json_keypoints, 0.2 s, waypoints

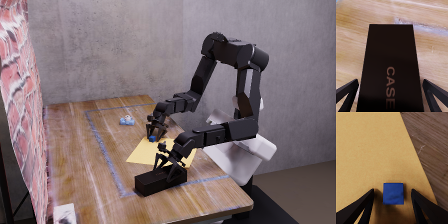R 474 43 17, 46 35 -82, 60 -80 0, 57. L 575 465 49, 69 17 -70, 23 -97 0, 98. Camera 1004 1678 791, -33 -88 -34, -94 35 0
{"right": {"points": [419.2, 1.6, 115.2, 450.8, 73.7, 16.8, 497.1, 12.4, 16.7]}, "left": {"points": [492.4, 445.5, 133.2, 589.2, 407.8, 49.0, 561.6, 522.9, 48.9]}}

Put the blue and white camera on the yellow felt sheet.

{"right": {"points": [409.4, -10.9, 147.5, 444.8, 62.5, 51.0, 490.0, -1.4, 50.7]}, "left": {"points": [490.1, 446.6, 139.4, 587.0, 408.3, 55.0, 559.1, 524.7, 55.0]}}
